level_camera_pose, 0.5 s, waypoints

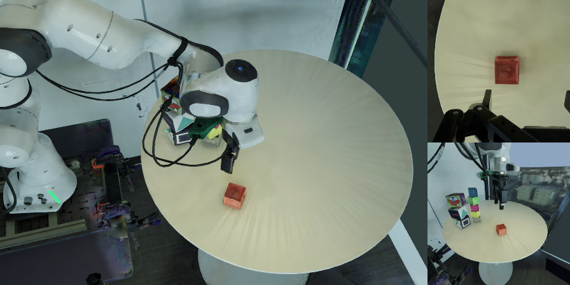R 56 1023 668, -1 100 -2, 37 2 93, 88. Camera 1216, 0 81 58, 100 0 0
R514756417499600498537502593088

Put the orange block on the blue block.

R516785410499600500536500593088
